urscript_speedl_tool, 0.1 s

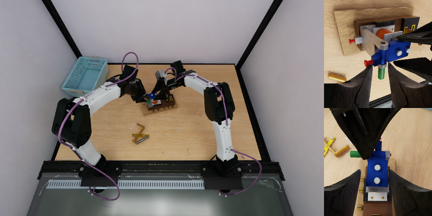R -42 722 504, -93 26 -26, -26 3 96, 48. L -87 721 481, 38 82 42, 82 -51 25, 25. Camera 849, 0 86 50, 100 0 0

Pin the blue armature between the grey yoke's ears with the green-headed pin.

speedl(in_tool([0.017, -0.015, -0.083, 0.02, -0.01, 0.01]), a=5) # right
rq_move(116) # right
speedl(in_tool([0.002, 0.006, -0.056, 0.00, 0.00, 0.00]), a=5) # left
rq_move(180) # left
